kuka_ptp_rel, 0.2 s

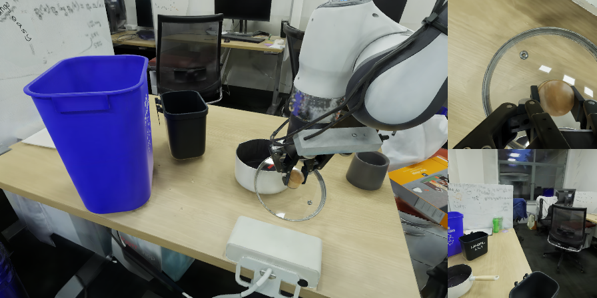R joints -3 13 13 -139 -17 156 56, 502 90 110, 9 -6 -99, 54 84 0, 36. Camera 259 506 465, 64 -55 -53, -64 -77 2

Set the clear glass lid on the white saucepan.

PTP_REL {A1 -2.00, A2 2.85, A3 -0.03, A4 7.67, A5 6.60, A6 -8.72, A7 -3.17}
GRIP(0.2)
